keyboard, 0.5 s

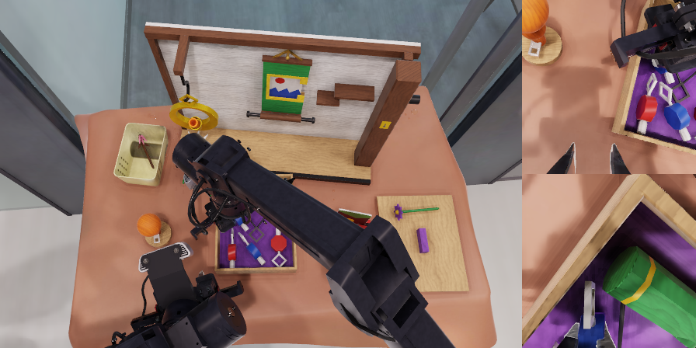R -53 786 223, 3 100 0, 78 -2 63, 14. L -114 716 96, -5 79 61, 94 -16 29, 21. Camera 813, -1 93 37, 100 1 0

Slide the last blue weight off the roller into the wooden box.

R> d1 f1 s1 z15 L> x1
